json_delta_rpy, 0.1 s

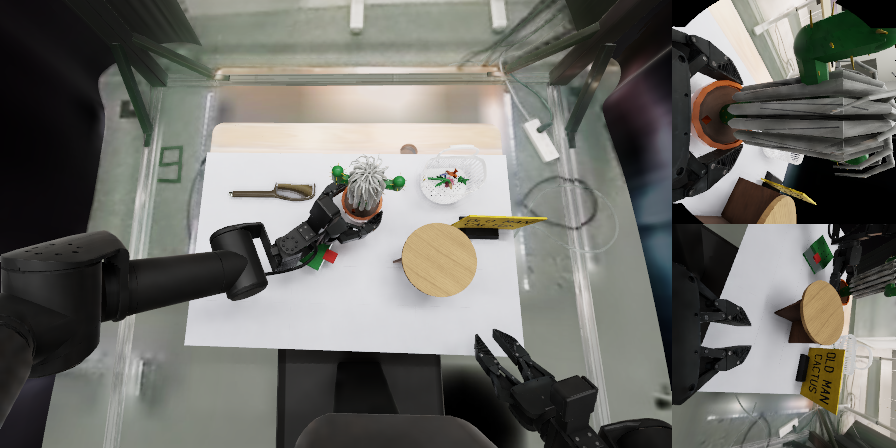R 43 -254 91, 60 21 -77, 30 -95 -3, 34. L 348 -8 62, 60 -69 -40, -76 -65 0, 95. Camera 152 43 729, 19 4 -98, 3 -100 -3

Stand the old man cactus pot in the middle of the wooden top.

{"right": {"grip": 0.33}, "left": {"position": {"x": -3.1, "y": -4.2, "z": 20.8}, "rotation": {"roll": -0.2, "pitch": 0.0, "yaw": -0.1}, "grip": 0.50}}
